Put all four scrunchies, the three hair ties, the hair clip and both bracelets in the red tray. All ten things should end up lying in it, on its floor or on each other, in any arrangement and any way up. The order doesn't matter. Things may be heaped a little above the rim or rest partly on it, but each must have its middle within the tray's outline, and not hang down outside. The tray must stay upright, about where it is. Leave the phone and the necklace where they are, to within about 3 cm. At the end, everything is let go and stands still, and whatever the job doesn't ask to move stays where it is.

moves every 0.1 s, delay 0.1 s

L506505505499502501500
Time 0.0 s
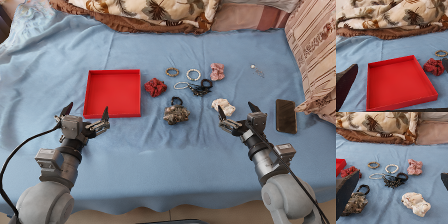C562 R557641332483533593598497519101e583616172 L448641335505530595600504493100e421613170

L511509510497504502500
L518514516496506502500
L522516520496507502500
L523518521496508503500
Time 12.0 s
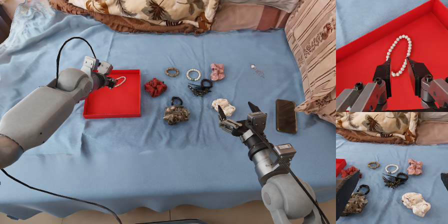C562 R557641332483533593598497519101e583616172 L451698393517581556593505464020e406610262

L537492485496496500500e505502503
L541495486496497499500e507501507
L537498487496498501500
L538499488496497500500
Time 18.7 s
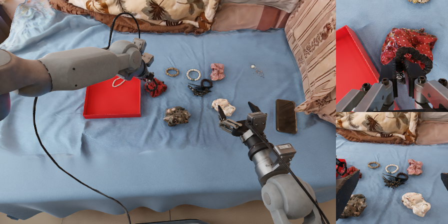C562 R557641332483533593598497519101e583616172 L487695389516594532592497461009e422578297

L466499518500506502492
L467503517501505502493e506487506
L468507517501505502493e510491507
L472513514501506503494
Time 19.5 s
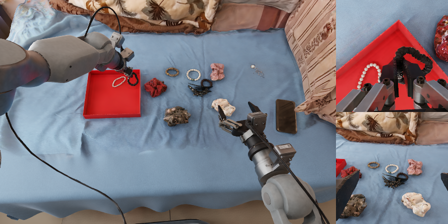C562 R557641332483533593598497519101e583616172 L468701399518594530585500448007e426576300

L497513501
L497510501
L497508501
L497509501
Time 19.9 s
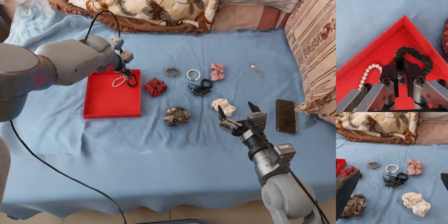C562 R557641332483533593598497519101e583616172 L467704400518594530585500448007e429579300

L496511500
L496509498
L496509496499500502518
L496509495499500502518
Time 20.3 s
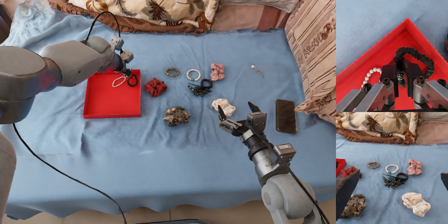C562 R557641332483533593598497519101e583616172 L467706402519593531586500448009e432581300

L497507496499500501514
hold
hold
hold
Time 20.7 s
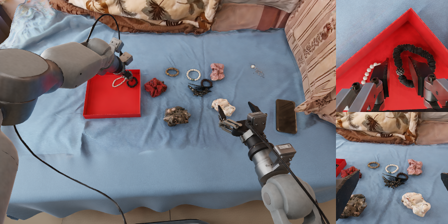C562 R557641332483533593598497519101e583616172 L465708401517594530586501448024e432582300

hold
L501492497
L501484495
L508475490501504499500
L515472484501508499500
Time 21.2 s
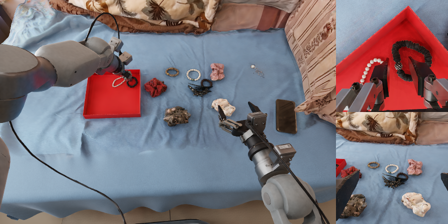C562 R557641332483533593598497519101e583616172 L465705399517594530585501448024e428578299

L522476478500510499500
L525481476500510499500
L526486474500509500500
L526489474500509500500e495481501
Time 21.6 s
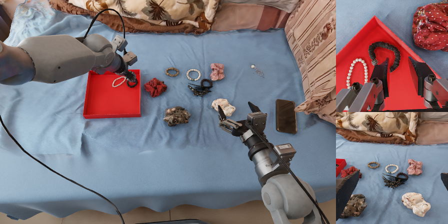C562 R557641332483533593598497519101e583616172 L473696390521594528578501438024e419569299

L528492474500510499518e499482503
L526493475500509500518
L526495474500509500526
L527495474500509500517
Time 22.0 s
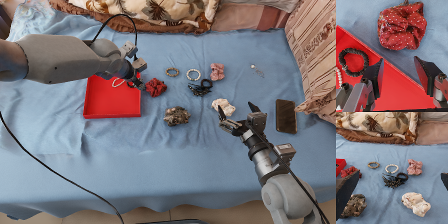C562 R557641332483533593598497519101e583616172 L484693379525594525569501428043e418563299

L525495475500509500524
L526495475500509500516
L527495475500509500524
L528495474500509500517e509488505
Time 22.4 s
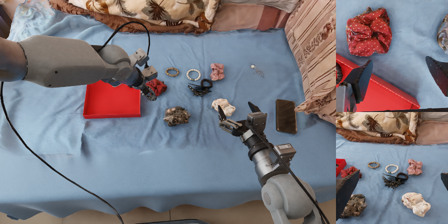C562 R557641332483533593598497519101e583616172 L494692369527594522560501420070e418561299

L527496475500509499524e510488506
L526496475500509500517
L515498485500505500510
L515499487500505500505
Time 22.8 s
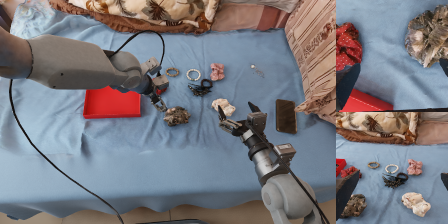C562 R557641332483533593598497519101e583616172 L505691359530594518550501413097e421557301

L514499488500505500500
L517499485500505500500
L510499491500503500500
L508501494500503500500
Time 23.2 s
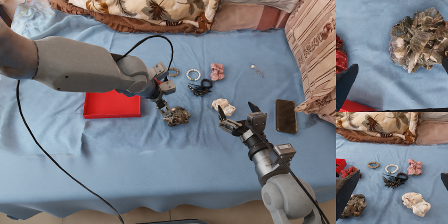C562 R557641332483533593598497519101e583616172 L511691353531594516545501411100e424557302

L508503495
L508504495
L507504495500501500500
L507503495e506499503
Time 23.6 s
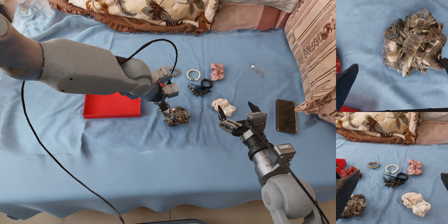C562 R557641332483533593598497519101e583616172 L513693351531594515543501410100e425558303

L507503496500502499500
L505503496
L503502498
L503501498
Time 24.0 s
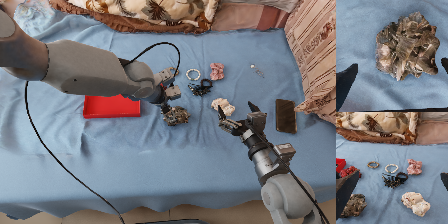C562 R557641332483533593598497519101e583616172 L515694349531594515541501409100e427558303

L502500499
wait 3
L507513498
L513526496
L514534497
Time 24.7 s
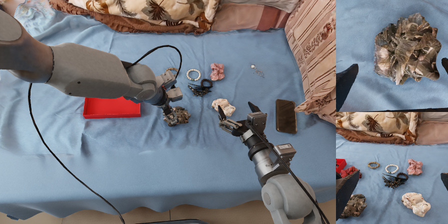C562 R557641332483533593598497519101e583616172 L518697349532594515541501409100e429561304

L511534502
L504521504e506523497
L502513503500500501494e500519496
L504511504500499500494
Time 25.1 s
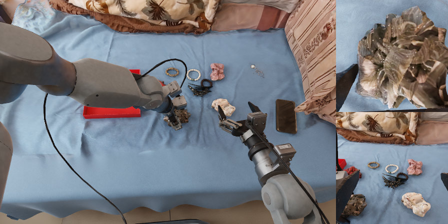C562 R557641332483533593598497519101e583616172 L522708348531594515540501408099e435570304

L504507502500500499488
L502502501500500500488
L499500503500500500488
L498500502501500500488
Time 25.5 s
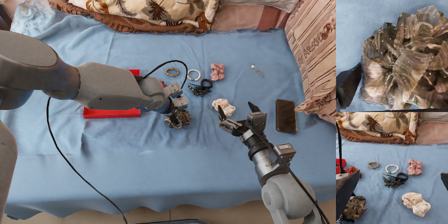C562 R557641332483533593598497519101e583616172 L523710349532594514540500408087e435574303

L497500502501500501488
L497501501500500501488
L497502501500500501488
L496502501500499501494
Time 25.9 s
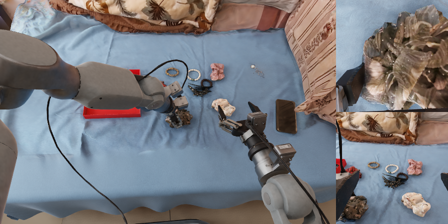C562 R557641332483533593598497519101e583616172 L524709349532594514540500408078e435573303

L496502501500499501494
L497494501501500501494
L497487501500500501504
L500474501
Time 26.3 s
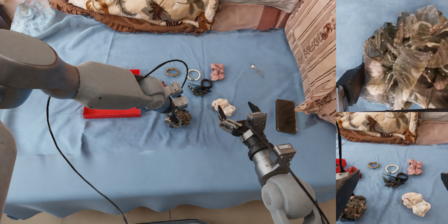C562 R557641332483533593598497519101e583616172 L522709349531594515540501409078e434572303

L503464502e484481499
L504474502e488489499
L504489501
L502497499
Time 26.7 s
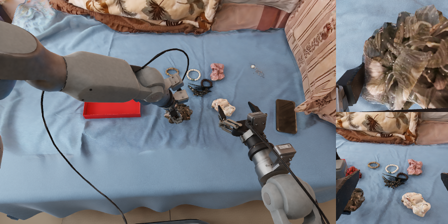C562 R557641332483533593598497519101e583616172 L522700349531594514541501409078e431568303

L501498500
L502498501
L501498502
hold
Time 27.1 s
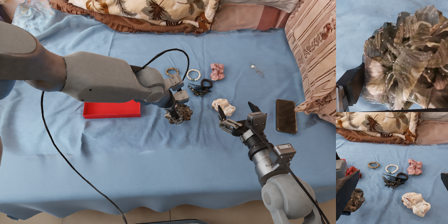C562 R557641332483533593598497519101e583616172 L522699349531594514540501409078e430567303

hold
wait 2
L495495502
L490490505501499499500
L478490510501497500500
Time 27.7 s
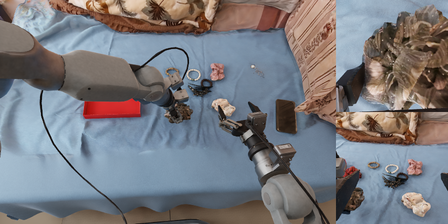C562 R557641332483533593598497519101e583616172 L522699349531594514540500408078e430567303

L471494512
L468497514500497500500
L466500515500496500500
L466502515500497501500
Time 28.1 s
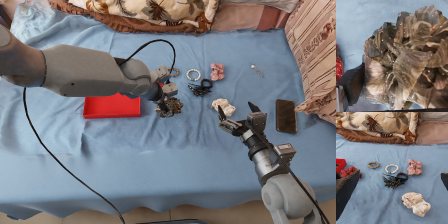C562 R557641332483533593598497519101e583616172 L511695355531594516544501410077e423563301

L466503515500497501500
L466503515500497500500
L465504515500497500500
L465504515500497501500
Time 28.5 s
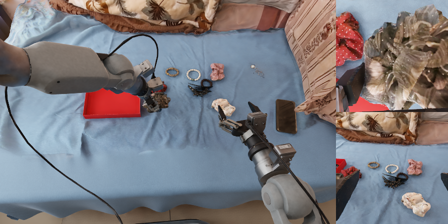C562 R557641332483533593598497519101e583616172 L498696361531594517548500412077e418562299

L466503515500497501500
L466503516500497501500
L465504516501496501500
L466504515501496500500
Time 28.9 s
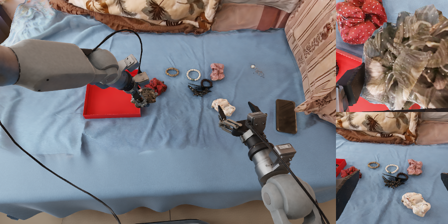C562 R557641332483533593598497519101e583616172 L485697367530594518551501414077e415562297

L466505513500497500500
L465506513499497501500
L465505514500497501500
L465505514500497501500
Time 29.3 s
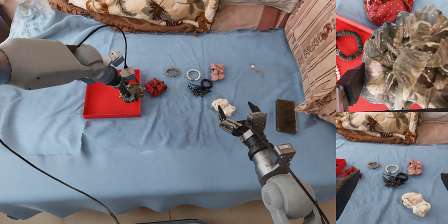C562 R557641332483533593598497519101e583616172 L474697372529594519554500416077e412563296

L464506513500497501500
L465506514500496501500e495511495
L464506513500496501500e496513495
L466507514500496500500
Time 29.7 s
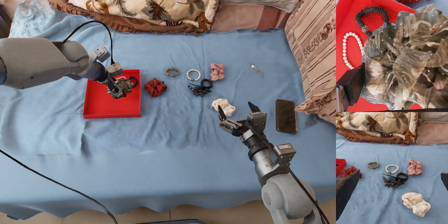C562 R557641332483533593598497519101e583616172 L459699379528594521558501418077e411566295

L467507515500497500500
L469510513500497500500
L474511511
L479511507500498501500
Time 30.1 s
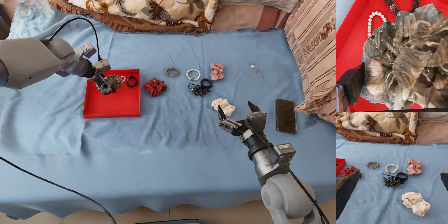C562 R557641332483533593598497519101e583616172 L447701384528594522561501421077e412571294

L485511506
L490512503
L492511502
L493509501500499500500
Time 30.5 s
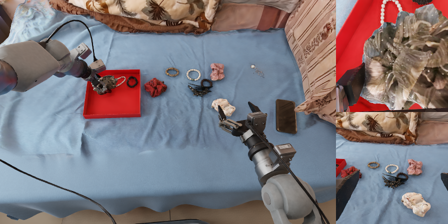C562 R557641332483533593598497519101e583616172 L442705387527594522562501421077e416576295

L494508502
L495508501
L496508501
L497505500
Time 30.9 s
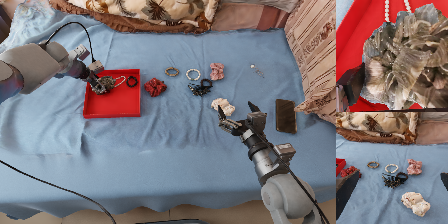C562 R557641332483533593598497519101e583616172 L439708388527594523562501422077e418580295

L498505499499499500524
L500505499499499500524
L500504499500500500517
L500502499500500500505
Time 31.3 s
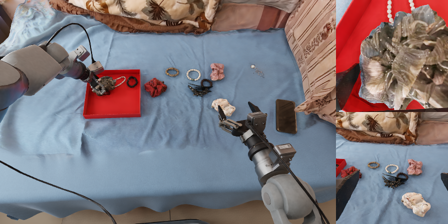C562 R557641332483533593598497519101e583616172 L439709388527594522563501422098e420582295

hold
L499502499
hold
hold
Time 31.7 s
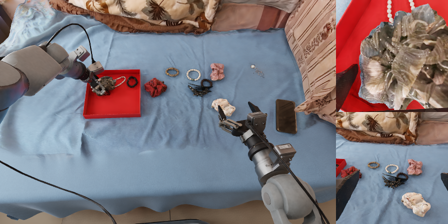C562 R557641332483533593598497519101e583616172 L439709388527594522563501422100e420582295

hold
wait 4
L499491499
L499482498
L501471498
